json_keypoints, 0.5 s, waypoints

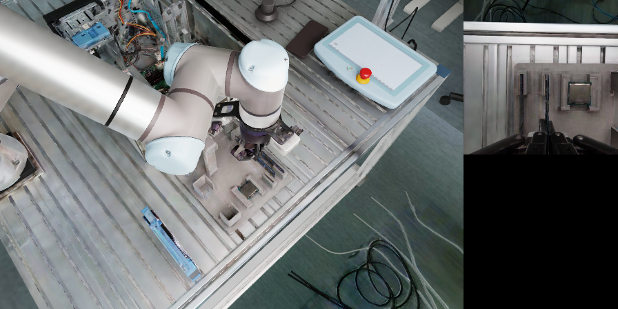R 415 477 74, 0 0 -100, 3 -100 0, 3. Camera 662 209 770, -36 29 -89, 65 76 -2
{"arm": {"points": [415.3, 477.7, 194.3, 414.7, 489.1, 74.3, 415.3, 465.7, 74.4]}}

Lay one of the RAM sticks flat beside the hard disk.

{"arm": {"points": [410.7, 464.7, 274.0, 409.9, 476.7, 154.2, 410.5, 456.7, 153.8]}}
